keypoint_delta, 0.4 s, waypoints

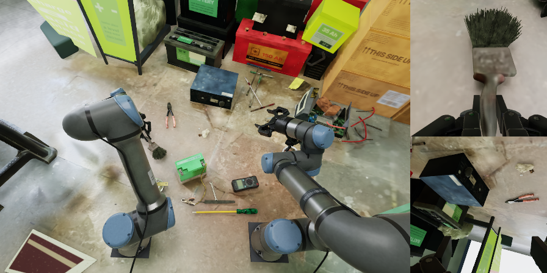R 281 799 593, -47 57 67, -64 30 -70, 84. L -307 1111 659, 44 78 -45, -72 0 -70, 19. Camera 1166, 2 85 52, 100 -3 0

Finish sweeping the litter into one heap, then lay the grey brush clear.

R500500500503499503497501497 L500528499514500513486500487
